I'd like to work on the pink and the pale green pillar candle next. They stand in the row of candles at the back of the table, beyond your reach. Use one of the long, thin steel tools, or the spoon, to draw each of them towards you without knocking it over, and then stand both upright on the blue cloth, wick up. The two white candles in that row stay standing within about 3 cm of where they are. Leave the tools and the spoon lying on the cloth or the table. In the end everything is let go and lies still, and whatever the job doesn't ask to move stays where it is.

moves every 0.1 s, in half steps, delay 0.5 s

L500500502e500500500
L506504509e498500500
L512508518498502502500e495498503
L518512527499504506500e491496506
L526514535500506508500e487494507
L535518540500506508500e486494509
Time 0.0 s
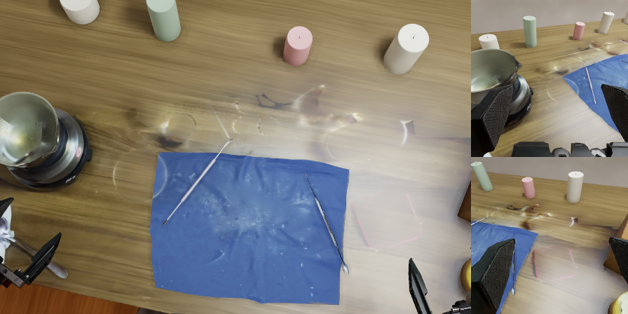C576 R567698271481530594598506518083e545703204 L430698284556528578582495443082e430704217

L544522542500508508500e484492510
L552528542498508511500e484492510
L560532541498508511500e482490510
L567536535498506509500e484490510
L571538528497506507500e484490510
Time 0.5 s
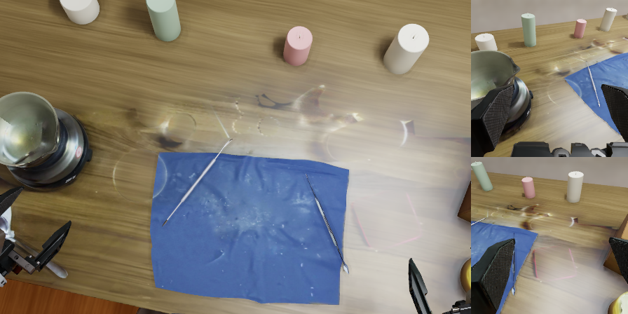C576 R567698271481530594598506518083e545703204 L433700289556530577582496442082e429704218

L576540521497506507500e484490512
L576544513495506507500e482488512
L576546502495506507500e484488512
L572548491493504506500e486488509
L568548482493502504500e488490509
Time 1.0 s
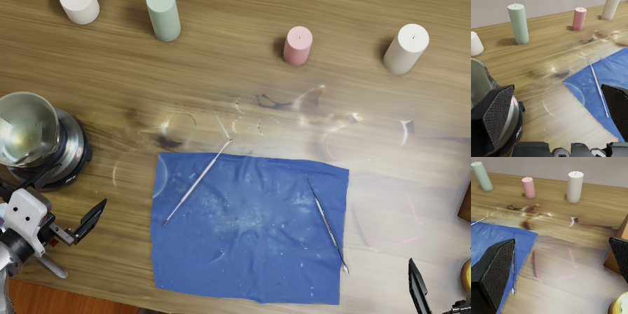C576 R567698271481530594598506518083e545703204 L444708298556536574580500440082e425702221

L560546475491500506500e487488507
L553544470491500506500e488490509
L546540466491500506500e489490506
L538536465493500504500e491490506
L532530467493500504500e493492504
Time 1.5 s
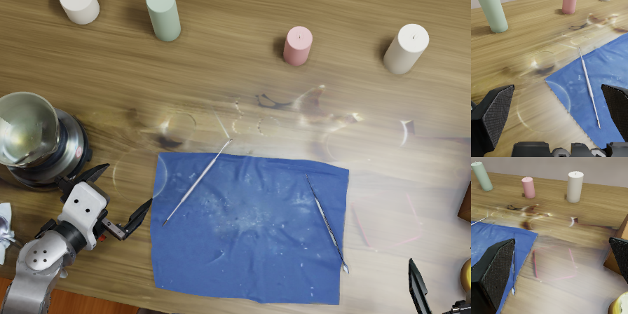C576 R567698271481530594598506518083e545703204 L461720299555545570578501438082e421699223

L524524470495500503500e495494503
L515518476495498503500e495496503
L511506485e496496501
L509498492e498498500
L506492499
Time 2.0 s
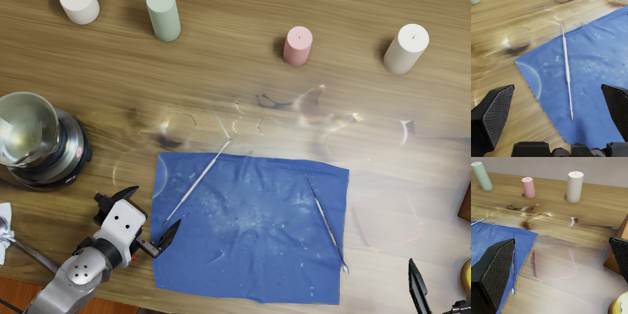C576 R567698271481530594598506518083e545703204 L468730293552553567579500439082e419697224

L504492501
L504492501
L504492501
L504494499
L502496502
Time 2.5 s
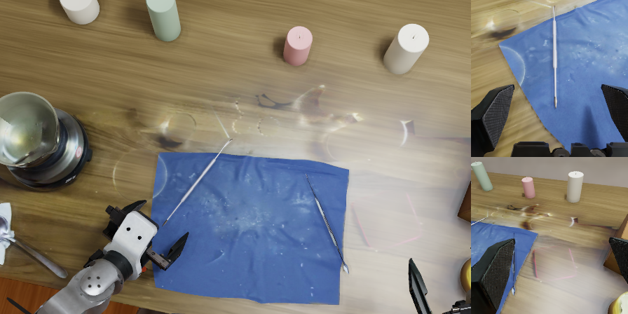C576 R567698271481530594598506518083e545703204 L471734289550557566580499440082e418697225

hold
hold
hold
L501504506500500500460
L504510509500500500460
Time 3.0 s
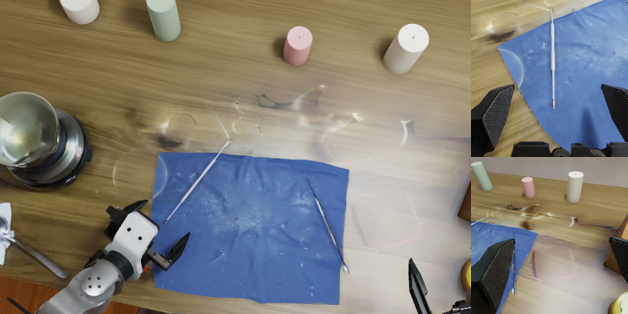C576 R567698271481530594598506518083e545703204 L471733289551556566580499439082e418696225

L502516510500500500460
L502518508498500500470
L504516509498500500483
L504516509498500500494
L501516506
L498516502
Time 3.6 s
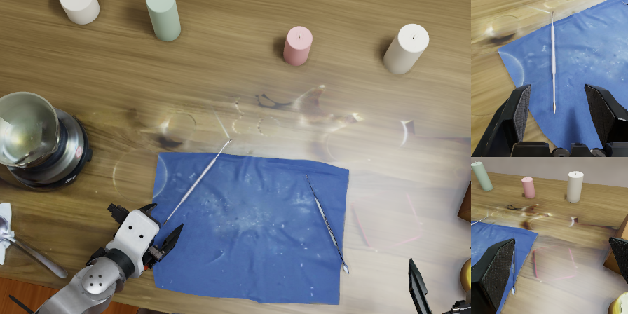C576 R567698271481530594598506518083e545703204 L472734290551555566579499439044e418697226

L501514504
L501514504
L501512504
L500512502
L500512500
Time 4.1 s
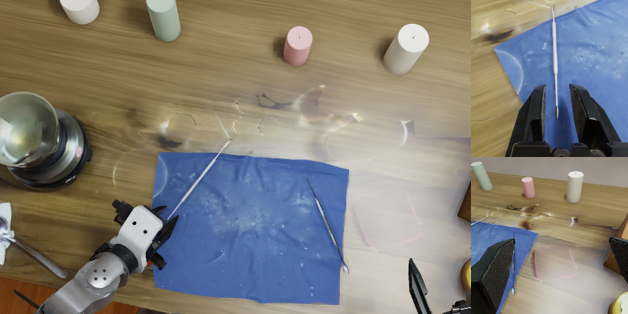C576 R567698271481530594598506518083e545703204 L472736291551556565579500439021e419699227

L500514498
L498512500
L498512498
L498512498
L499514496
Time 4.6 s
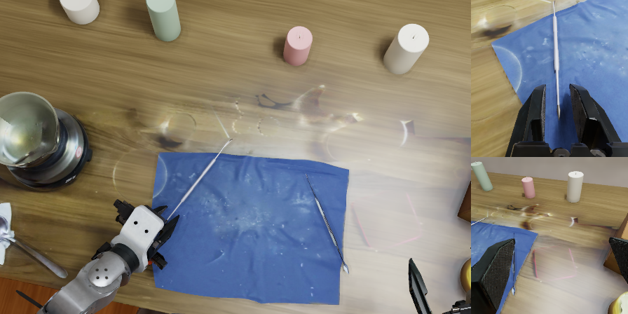C576 R567698271481530594598506518083e545703204 L472739292551556565579500439021e420700228

L499514496
L499510496500498500479
L500506498500498500479
L498506498498498498492
L498506498
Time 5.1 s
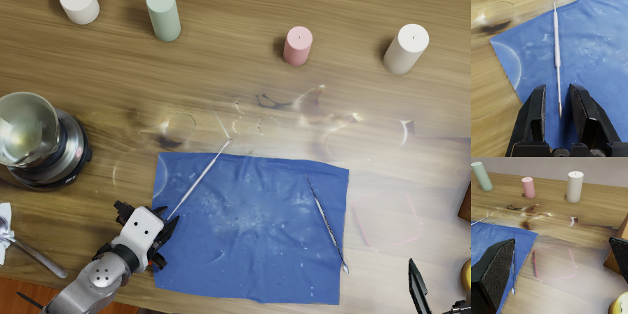C576 R567698271481530594598506518083e545703204 L472740292551556566579500439021e421700227

L498506498
L498506498
L498506498
L496506499
L497506496
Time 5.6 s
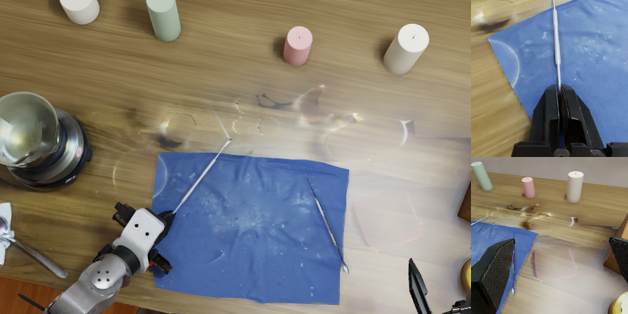C576 R567698271481530594598506518083e545703204 L472741292551555566579500439002e421700227

L497504496
L498504498
hold
hold
L498504498
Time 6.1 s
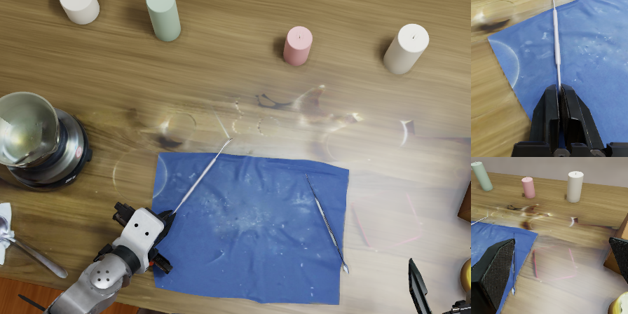C576 R567698271481530594598506518083e545703204 L472741292552554566579499439002e421700227

hold
L498490500502500502498
L500478502504500499498
L501466504506502499498
L505456505509502494498
L508448509513502493498
L511452512512502491498
L511460522512504498498
L512466530511506502498
L514466538509508504498
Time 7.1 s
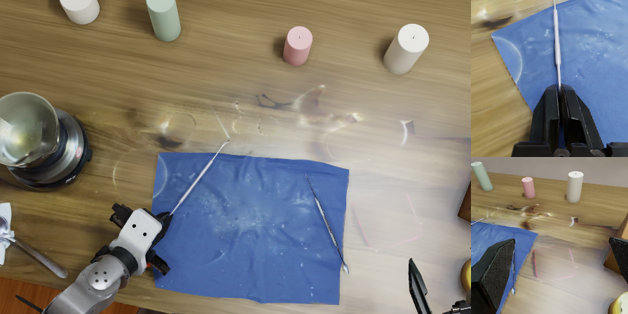C576 R567698271481530594598506518083e545703204 L471740291550556566580500439002e420700227

L514468536509508506498
L514468536509508506498
L514468536509508506498
L514470536509508506498
L512474526507506503498
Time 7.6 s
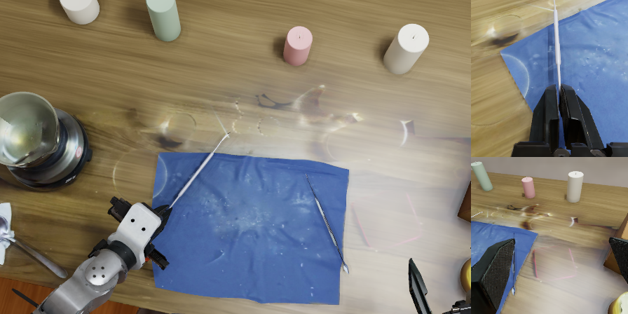C576 R567698271481530594598506518083e545703204 L472735295551555567578503438002e419699230

L512478526507506503498
L511478530507506505498
L512476536508508507498
L511478534506508509498
L512478536508508509498
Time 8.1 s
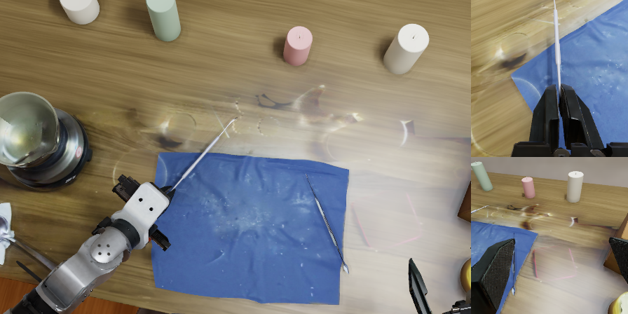C576 R567698271481530594598506518083e545703204 L473732301550557566575510435002e420699237

L512478536508508509498
L512478536508508509498
L510478529507506505498
L509478531507506505498
L509476535508506507498
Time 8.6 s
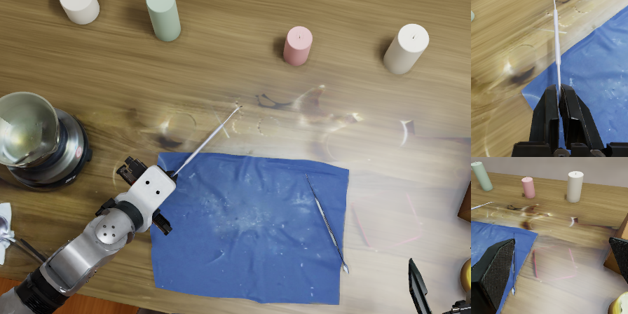C576 R567698271481530594598506518083e545703204 L474731307548559565572516432002e421699244

L511472543510508508498
L511474541510508510498
L509474543510508510498
L509474541510508510498
L507474543510506510498
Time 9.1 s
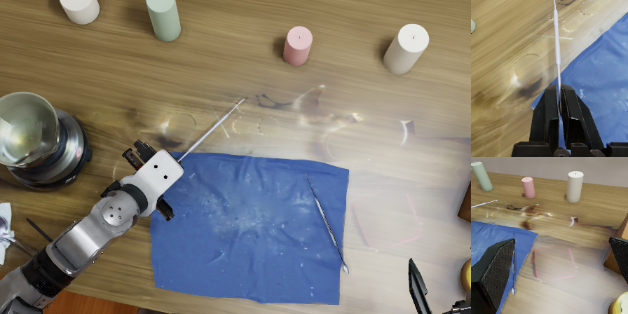C576 R567698271481530594598506518083e545703204 L476729313547563562567521429002e423698252

L507476535509506506498
L508474537509506506498
L510470539511506506498
L512466547512506508498
L511468545512508508498
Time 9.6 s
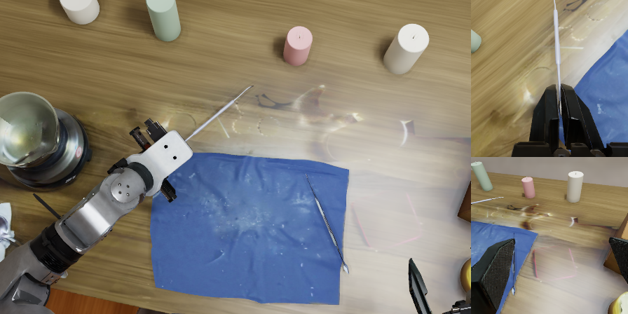C576 R567698271481530594598506518083e545703204 L477728319545566561562527426002e426695259

L513470544510508508498
L513468544512508508498
L515466544512508508498
L514468536511508504498
L515468534511508504498
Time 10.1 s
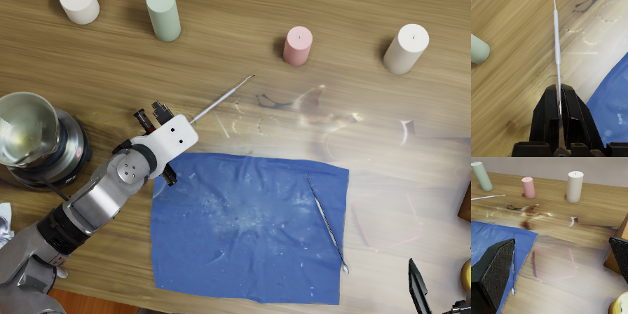C576 R567698271481530594598506518083e545703204 L477727325541568560557532425002e428693265

L516468536513508503498
L516464537513508503498
L515466534513508501498
L515464532511506502498
L517466531513506501498
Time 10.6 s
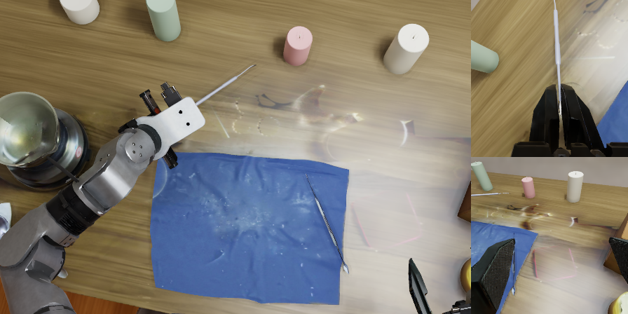C576 R567698271481530594598506518083e545703204 L478726331538571559551537422002e432689271

L516464529513506501498
L516466527512508499498
L518464527512508499498
L518464527512508499498
L516464527512506499498
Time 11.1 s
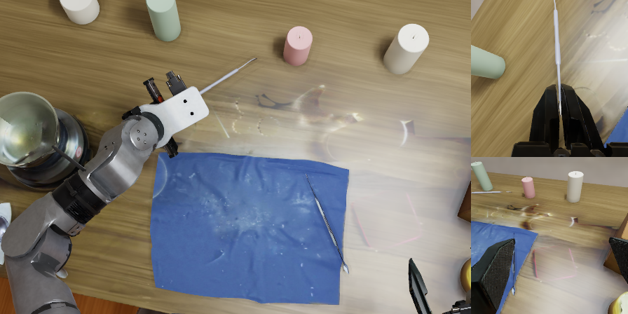C576 R567698271481530594598506518083e545703204 L478725335536572559548540422002e434687273

L516464527512506499498
L518464527512506499498
L518462527512508499498
L518462525510508500498
L518462525510508500498
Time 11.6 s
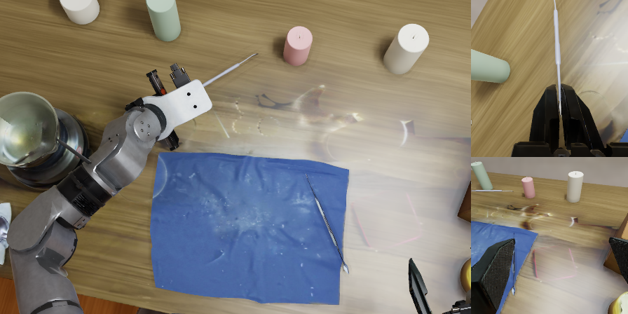C576 R567698271481530594598506518083e545703204 L478724338535573559545542421002e436685275

L518464525513508501498
L516464525512506499498
L517464521512506498498
L516464517512506498498
L517466515512506498498
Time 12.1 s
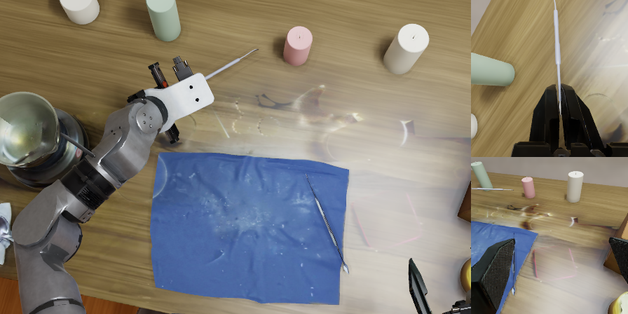C576 R567698271481530594598506518083e545703204 L479724340534574558543543421002e438684276

L517464515511506496498
L517464515511506496498
L515472511509504496498
L508480509506502499498
L505488505
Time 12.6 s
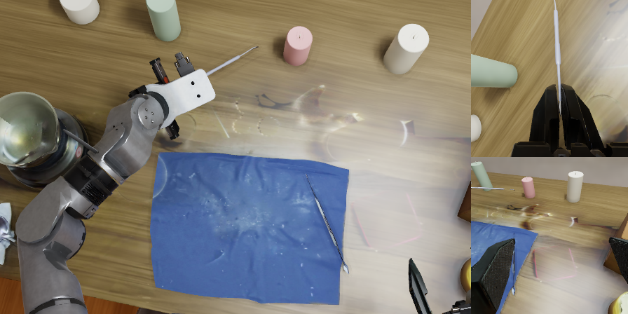C576 R567698271481530594598506518083e545703204 L479724341533574558542544420002e439683277

L503494504
hold
hold
hold
hold
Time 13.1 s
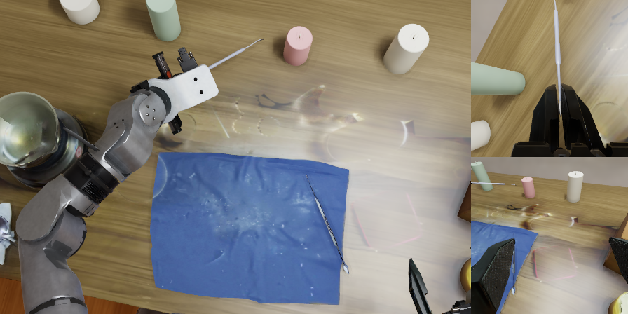C576 R567698271481530594598506518083e545703204 L481720343535571561541547422002e440683278

L509504504
L520510508500498500498
L527514511500496500498
L517514511
L515514511
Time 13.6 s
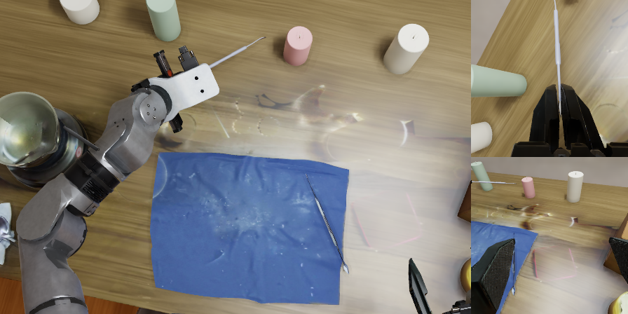C576 R567698271481530594598506518083e545703204 L481719343535571561540547422002e441682278

L517516511499496504498
L523516512
L515516511501496504498
L515516511501496504498
L519516510
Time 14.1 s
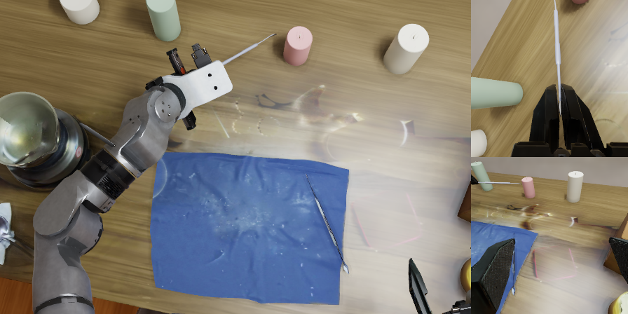C576 R567698271481530594598506518083e545703204 L486721345536571561542546422002e446683279

L523516512501496504498
L513516512501496504498
L513510501501508504498
L515504493501518504498
L523502483501526504498
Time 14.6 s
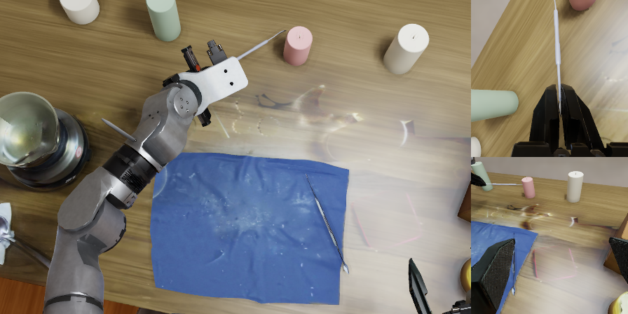C576 R567698271481530594598506518083e545703204 L492723347534571562544546423002e453683280

L524502479501528504498
L526502478500526502498
L527506474500526502498
L525508472500528502498
L523508473500528502498
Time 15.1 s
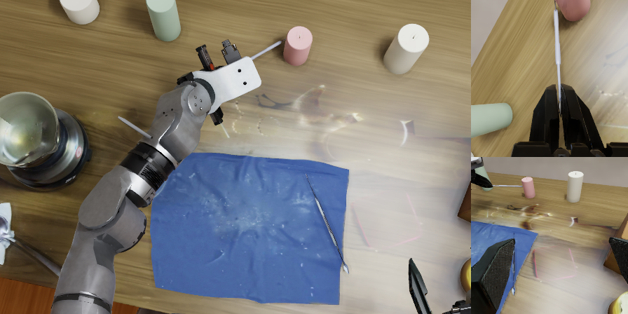C576 R567698271481530594598506518083e545703204 L496725348536571560540546421002e459682280

L524506470498530502498
L524506468498530502498
L522508469498528502498
L520506469500528502498
L519508465498528502498
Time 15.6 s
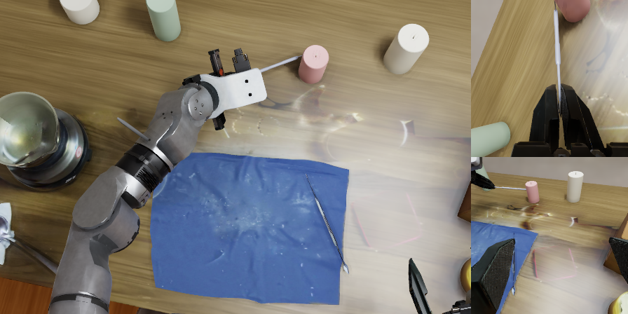C576 R567698271481530594598506518083e545703204 L501724344546571553525547416002e457682280

L517508466498526502498
L517508464498526502498
L515508462498526502498
L510508469498518500498
L495504477498504500498
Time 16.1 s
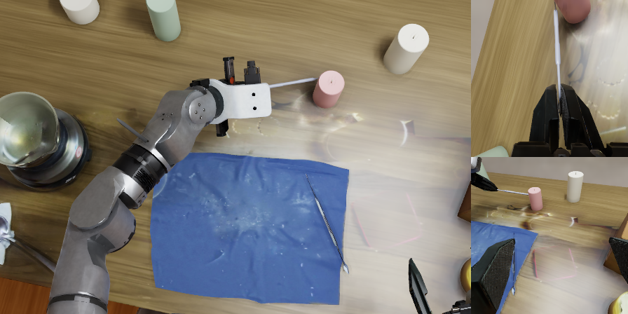C576 R567698271481530594598506518083e545703204 L506724338556571543508547412002e456682280

L482498481498490500498
L483496485498488500498
L488494482498488498498
L486494482498488498498
L482494483498488498498
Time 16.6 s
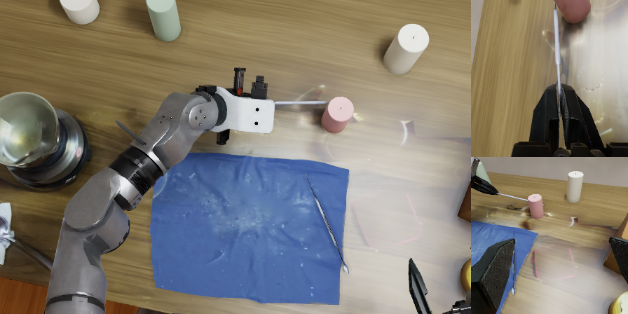C576 R567698271481530594598506518083e545703204 L509724333561571534494547412002e453683280

L484492483498490498498
L485494485498492498498
L485494485498492498498
L492498489497494496498
L492498489495494497498
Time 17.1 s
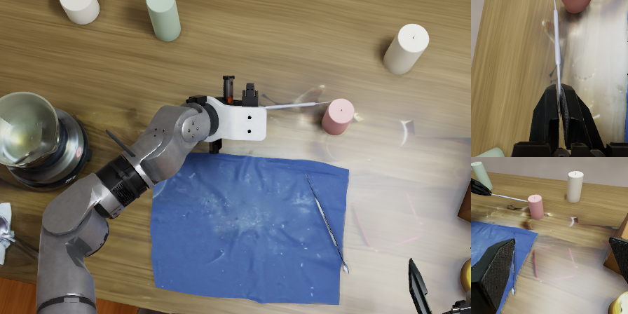C576 R567698271481530594598506518083e545703204 L504723330557572540501548412002e446684279

L490498490496494499498
L487500488498494498498
L487500488498494498498
L490500490
L490498490498494498498
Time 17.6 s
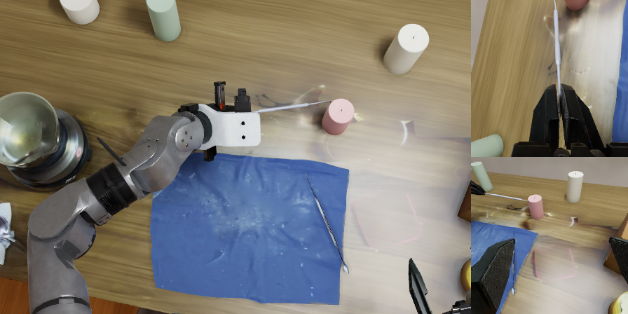C576 R567698271481530594598506518083e545703204 L502721328556571543505548413002e442684278

L490500490498494498498
L490500490498494500498
L490500490
L488500490496494501498
L488500490496494499498
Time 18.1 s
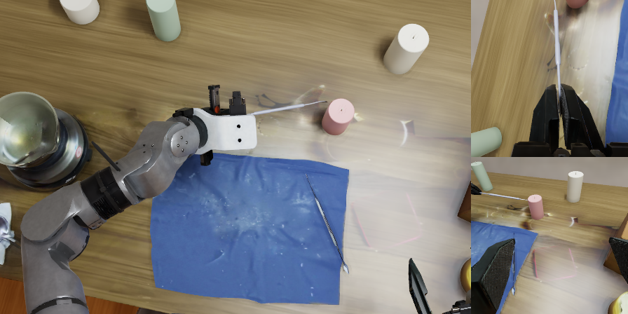C576 R567698271481530594598506518083e545703204 L500720326554571545509548413002e440684277

L488500490496494499498
L488502490
L490502492
L493504495
L495504497
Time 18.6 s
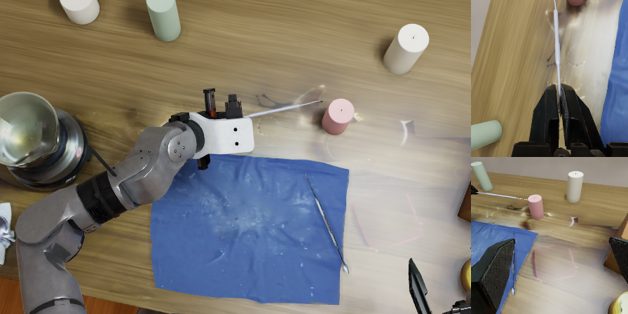C576 R567698271481530594598506518083e545703204 L498719325553571546511548413002e439684276

L495506497
L495506497
L495506497
L497504496
hold
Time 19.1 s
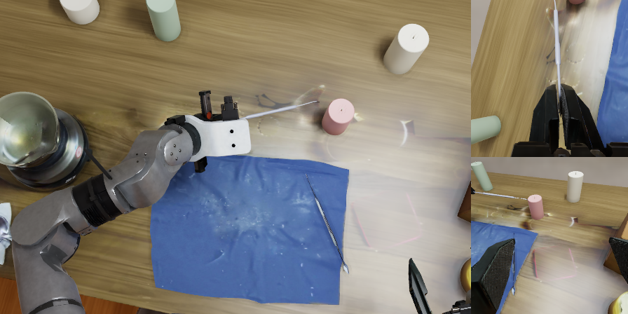C576 R567698271481530594598506518083e545703204 L497718324552571547512548413002e437684276

hold
hold
hold
L488498502500494500498
L477494505500492500498
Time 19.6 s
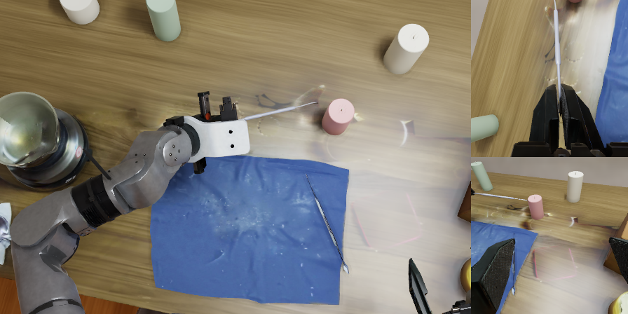C576 R567698271481530594598506518083e545703204 L497719323552572546513547413002e437685276

L468492505498490500498
L468492505498490500498
L470494504498490500498
L470494504498490500498
L470492504498490500498
L468492505498490500498
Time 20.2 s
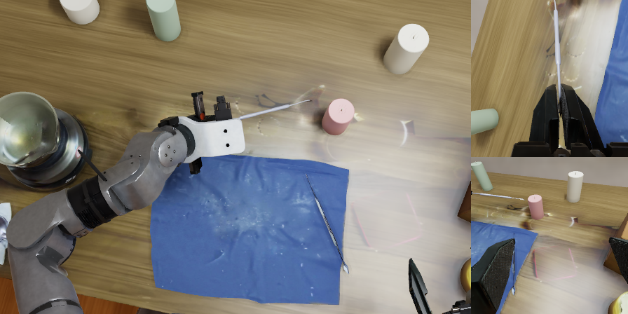C576 R567698271481530594598506518083e545703204 L494719324550572548516546413002e436685275

L468492505498490500498
L468494505498490500498
L470494504498490498498
L468494505498490498498
L469492507498490500498
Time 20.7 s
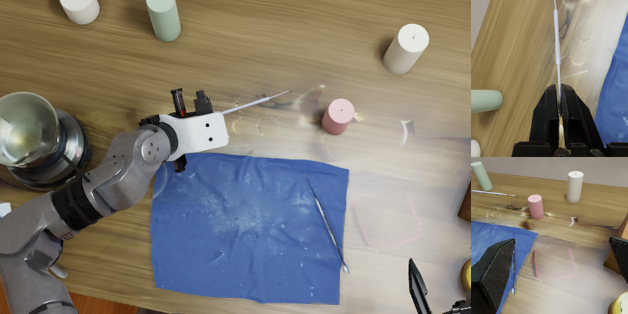C576 R567698271481530594598506518083e545703204 L487717325546573550523545414002e432683274

L469492507498490500498
L468494505496490501498
L466494505498490500498
L466494503498490500498
L466494503498490500498
